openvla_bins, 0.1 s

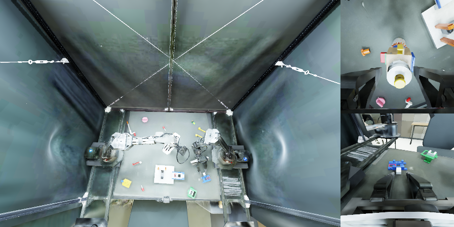R 263 467 1154, 26 95 -15, -96 24 -16, 35. L -6 229 1034, -5 38 92, -57 74 -34, 54. Camera 1252, 3 -43 -90

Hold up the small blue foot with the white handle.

128 129 128 128 128 128 135 128 128 128 128 128 128 225
